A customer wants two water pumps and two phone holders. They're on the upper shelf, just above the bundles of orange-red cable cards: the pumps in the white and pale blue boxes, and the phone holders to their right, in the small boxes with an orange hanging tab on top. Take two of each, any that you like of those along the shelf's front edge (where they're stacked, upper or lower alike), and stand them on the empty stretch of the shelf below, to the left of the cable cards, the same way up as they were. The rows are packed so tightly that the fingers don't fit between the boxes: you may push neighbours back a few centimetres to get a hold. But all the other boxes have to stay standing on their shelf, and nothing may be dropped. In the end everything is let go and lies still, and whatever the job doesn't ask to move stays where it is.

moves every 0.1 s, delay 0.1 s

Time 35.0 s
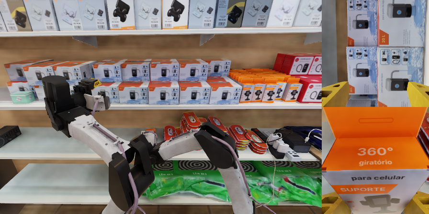C524 R485633420499538593600499501048 L441547398543497590501600503062

R504516504501503498490
R506518503501504497490
R506515503501504497490
R506512503501504498490
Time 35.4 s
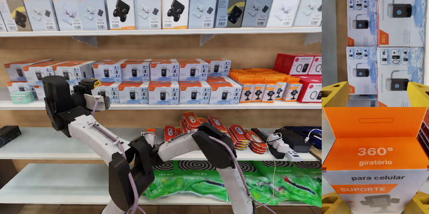C524 R484635420499538593600499501048 L441547398543497590501600503062

R506508503502504499490
R506507503502504499490
R506507503502503499490
R506507503502504498490
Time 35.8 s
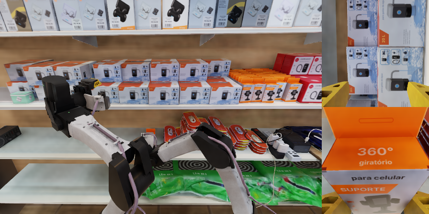C524 R484636420499538593600499501048 L441547398543497590501600503062

R506507502501503497490
R506506502501503498490
R504506501
R503506501
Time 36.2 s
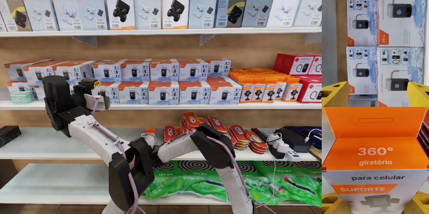C524 R485636421501536593600499499048 L441547398543497590501600503062

R503506500
R502506500
R502506500
R501503500499500498530
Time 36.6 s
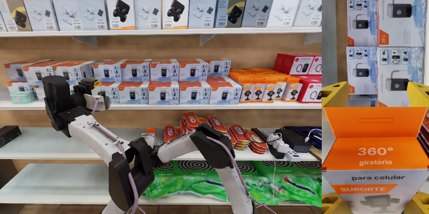C524 R485636421502535593600499498048 L441547398543497590501600503062

R500500500499500498530
R497493486499500499519
R492479471501499503500
R489470463503499506500
